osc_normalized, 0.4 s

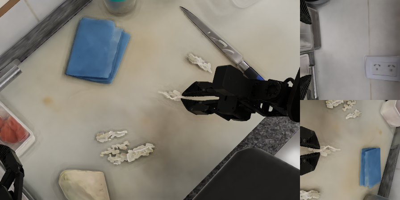R 281 -181 57, 60 37 -71, 51 -86 -1, 8. L 487 232 195, 96 -13 -24, -13 -99 -1, 95. Camera 170 41 1065, 16 -15 -98, -69 -72 0

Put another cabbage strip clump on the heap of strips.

[0.074, 0.524, -0.014, -0.010, -0.008, 0.646, 1.00, 0.000, 0.000, 0.000, 0.000, 0.000, 0.000, -1.00]
